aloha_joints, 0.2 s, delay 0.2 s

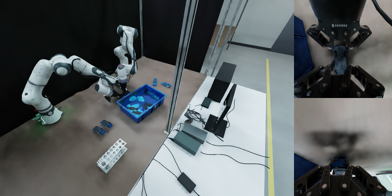R joints 60 42 5 -102 135 171 32, 323 101 24, 16 68 -72, -97 24 1, 49. L joints -9 25 -38 -132 27 147 36, 335 143 53, -4 3 -100, -97 24 5, 44. Camera 1220 -664 1020, -43 61 -67, 82 58 0
[-0.148, 0.430, -0.667, -2.308, 0.476, 2.557, 0.627, 0.50, 1.044, 0.742, 0.091, -1.778, 2.357, 2.978, 0.553, 0.56]

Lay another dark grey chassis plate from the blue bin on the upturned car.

[-0.144, 0.413, -0.672, -2.317, 0.474, 2.550, 0.628, 0.04, 1.044, 0.742, 0.091, -1.778, 2.357, 2.978, 0.553, 0.11]
